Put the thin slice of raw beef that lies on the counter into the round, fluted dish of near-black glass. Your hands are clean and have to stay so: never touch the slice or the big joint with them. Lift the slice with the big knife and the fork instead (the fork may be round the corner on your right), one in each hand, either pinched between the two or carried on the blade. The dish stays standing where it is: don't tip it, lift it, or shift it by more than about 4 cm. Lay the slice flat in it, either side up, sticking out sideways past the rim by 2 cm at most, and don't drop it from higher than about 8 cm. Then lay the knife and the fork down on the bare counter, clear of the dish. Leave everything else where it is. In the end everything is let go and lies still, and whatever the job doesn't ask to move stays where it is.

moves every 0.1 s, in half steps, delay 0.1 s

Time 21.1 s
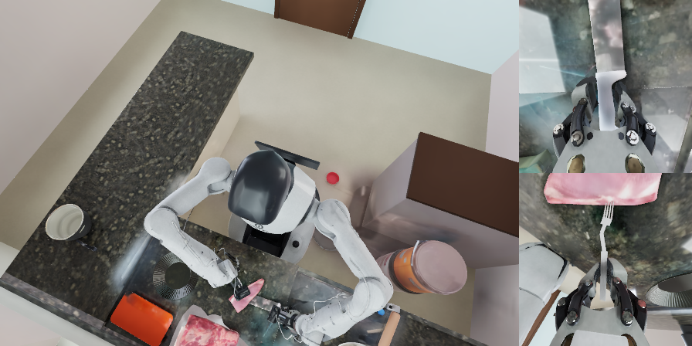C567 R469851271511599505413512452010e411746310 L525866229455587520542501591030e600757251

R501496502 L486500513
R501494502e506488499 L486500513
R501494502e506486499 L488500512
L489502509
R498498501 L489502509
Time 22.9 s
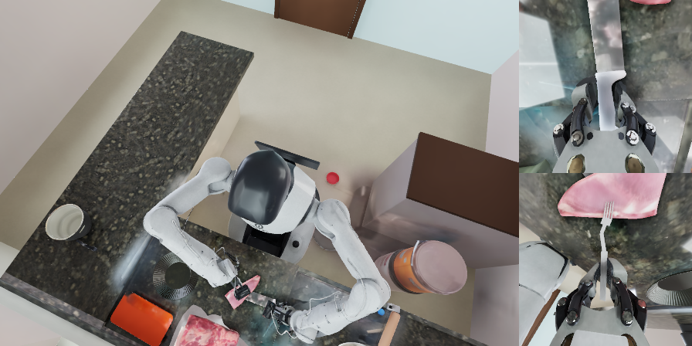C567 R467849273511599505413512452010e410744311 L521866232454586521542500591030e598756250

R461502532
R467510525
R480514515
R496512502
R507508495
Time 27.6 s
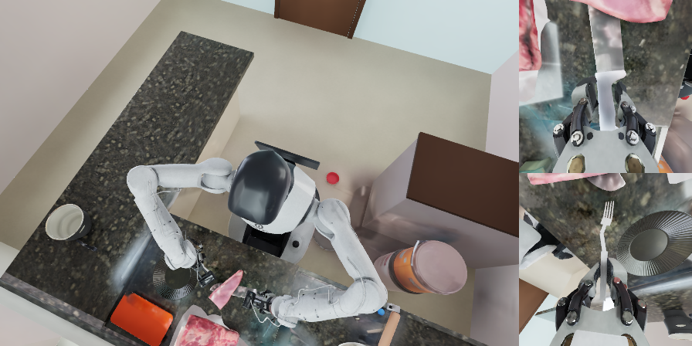C567 R428831283512599495415507447010e391739350 L495850246449585516529500596030e592751248

R455498513496500500491 L468494522502496499490
R461500510e488522538 L474498516
R470500511 L480500513
R476498506498500501491 L485500511500498500490
R480498504 L489498509
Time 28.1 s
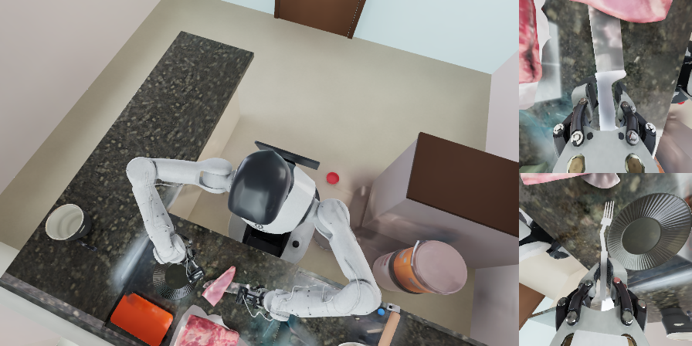C567 R420831285512599493416506447010e388742358 L490849249449585514527500596030e588752247

R483500505 L491498508
R485502504500498500491 L491500508
R485500504 L492500506
R485500504498500501491 L492500506500498500490
R485500504 L492500506e500510500
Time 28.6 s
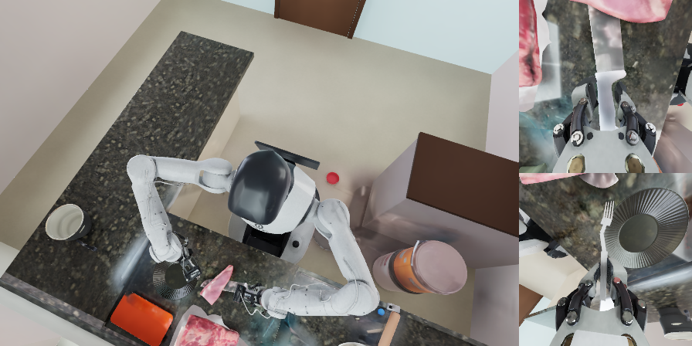C567 R417831286512599492416506446010e388744361 L487849250449585514526500597030e587752246

R491502504 L495500504e502510499
R497500503
R499500503
hold
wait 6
R490500502 L488500503
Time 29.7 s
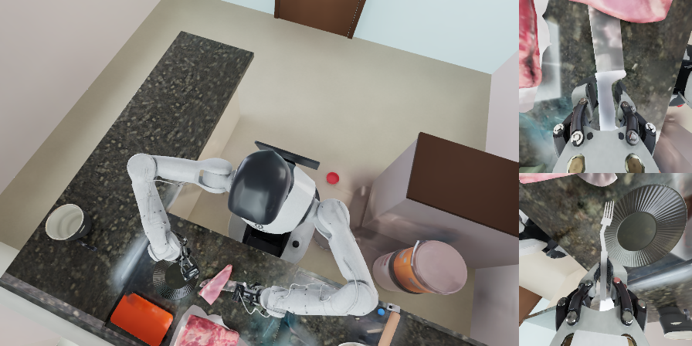C567 R416831286512599492416505446010e387745364 L487849251449585514526500597030e584753246

R480500504 L478500505
R461500510 L453500512
R447500514 L435500515
R458500509 L445498513
R458500509 L446500512
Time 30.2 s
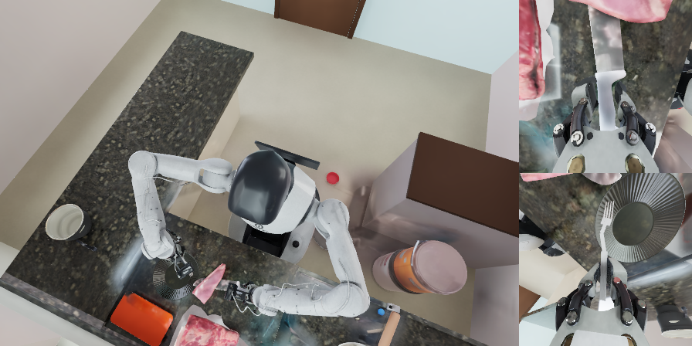C567 R407831289512599492416505446010e387749369 L476849253449585514526500597030e575755245

R449500513 L438502512e448524496
R442500516 L425498519e440528497
R441498515 L425498517
R441498515e502506521 L425500517502500499490
R451500512e502500514 L438500513
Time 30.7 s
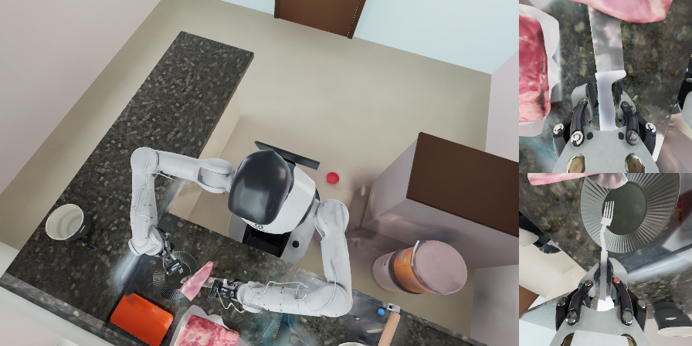C567 R393831293512599492416506446010e387752374 L459849256449585514526499597030e562759245

R449498513 L436500514
R445498513 L431502512499500498490
R458500509 L449500513
R463500510 L451500512e460522513
R457500512 L446502510498500496490e451526517
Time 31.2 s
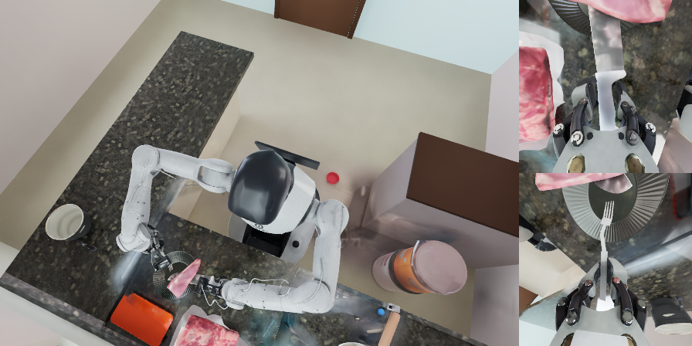C567 R382831296512599492416505446010e387753377 L445850258451586513526500597030e548763248

R451500512 L434508518
R455500511e503488501 L435514517497502497490
R465500509e502484499 L455524511491500495490
R471498508 L469528509489500496490
R485498504 L489528505487502495490
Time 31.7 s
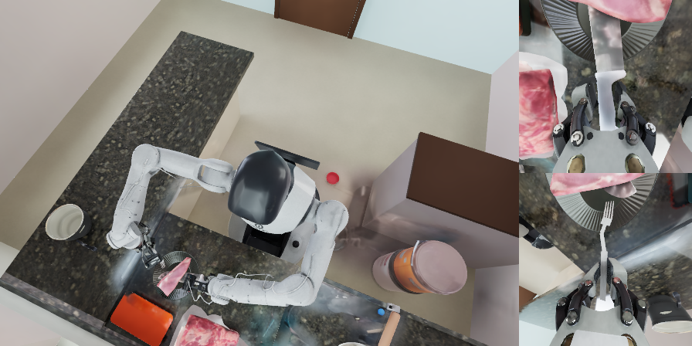C567 R374831298512599492416505446010e388753377 L434853260453588509526504596030e537766252

R494498501 L497524503486502493490
L508506503486502488490
L516492502487502486490
Re502484495 L516488497493502490490
Re502482495 L515492496501500491490
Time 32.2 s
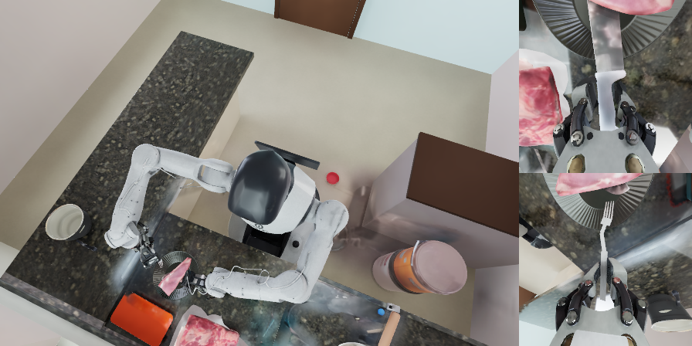C567 R373831298512599492416505446010e388752377 L436855260462592501528511595030e533765254

L517496493507498491490
L516494487509498492490e506508498
L516492487506498493490e511506495
L518494492502498495490
L525490498502500495490
